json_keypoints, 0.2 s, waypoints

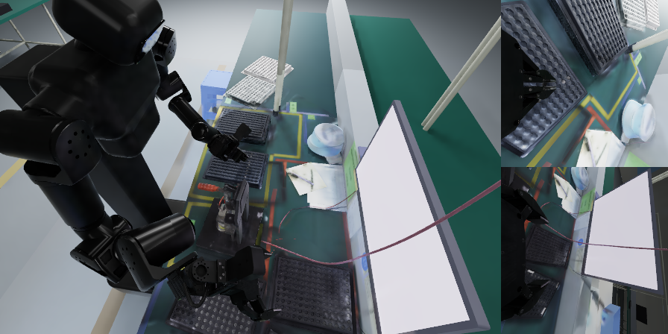R 468 -326 314, 79 23 -57, 27 -96 -2, 107. L 284 272 40, 39 45 -80, 75 -66 0, 8. Camera 426 -473 913, -10 62 -78, 99 16 1
{"right": {"points": [373.5, -354.1, 381.6, 450.9, -264.6, 314.8, 485.6, -387.2, 312.3]}, "left": {"points": [237.2, 218.0, 136.1, 295.0, 262.7, 39.9, 273.6, 281.4, 39.9]}}

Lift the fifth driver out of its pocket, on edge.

{"left": {"points": [242.0, 225.4, 149.3, 288.0, 258.8, 42.8, 268.7, 275.6, 42.8]}}
